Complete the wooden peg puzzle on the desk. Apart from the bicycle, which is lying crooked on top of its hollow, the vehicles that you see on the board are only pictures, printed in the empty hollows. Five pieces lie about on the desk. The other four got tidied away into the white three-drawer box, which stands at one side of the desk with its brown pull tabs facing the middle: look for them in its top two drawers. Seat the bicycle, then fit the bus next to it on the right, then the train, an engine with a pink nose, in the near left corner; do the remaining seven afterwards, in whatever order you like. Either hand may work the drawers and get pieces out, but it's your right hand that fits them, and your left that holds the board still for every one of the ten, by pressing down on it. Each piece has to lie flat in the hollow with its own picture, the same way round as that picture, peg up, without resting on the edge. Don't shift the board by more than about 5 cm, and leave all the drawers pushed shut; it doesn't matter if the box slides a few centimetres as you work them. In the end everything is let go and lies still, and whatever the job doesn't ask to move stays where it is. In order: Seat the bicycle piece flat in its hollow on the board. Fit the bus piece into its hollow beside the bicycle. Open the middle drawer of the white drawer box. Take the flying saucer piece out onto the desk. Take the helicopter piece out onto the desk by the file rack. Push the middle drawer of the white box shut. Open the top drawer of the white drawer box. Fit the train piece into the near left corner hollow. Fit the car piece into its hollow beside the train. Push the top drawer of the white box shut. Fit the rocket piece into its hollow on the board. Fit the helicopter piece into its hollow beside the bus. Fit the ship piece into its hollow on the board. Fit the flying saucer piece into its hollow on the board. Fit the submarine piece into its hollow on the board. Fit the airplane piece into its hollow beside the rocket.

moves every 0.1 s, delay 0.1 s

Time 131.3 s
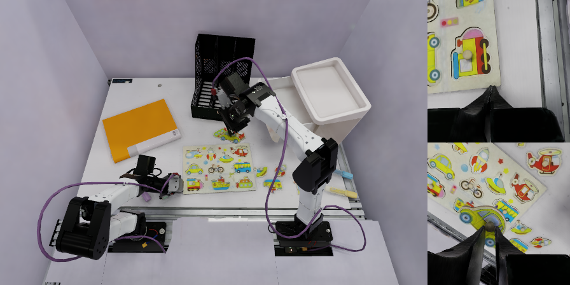C560 R509692368468592525578511562012 L464738328583556505498512401000

R472513492501496501490 L497505498499500503500
R470515494501496501490 L497505498499500503500
R469519494500496500490 L496505498499499503500
R464524491500495500490 L496505498499500503500
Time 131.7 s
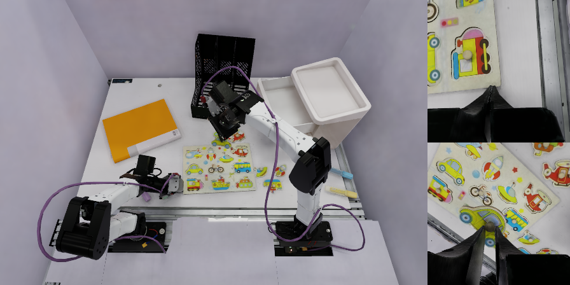C560 R500698365466591524574511566012 L464738328583556505498512401000

R460528487499494499490 L497504498
R460529487499493500490 L497504498
R461527489500494500490 L497504498
R461526490500494500490 L497504498
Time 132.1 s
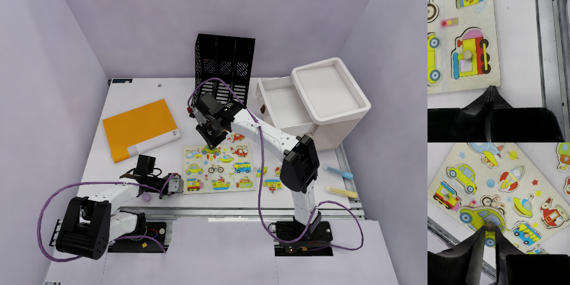C560 R490706361466592520570511571012 L464738328583556505498512401000

R460525489500494500490 L497504498498500502500
R459524489500494501490 L497504498498500502500
R458521491501494502490 L497504498498499503500
R459515494502495503490 L497504498498499503500
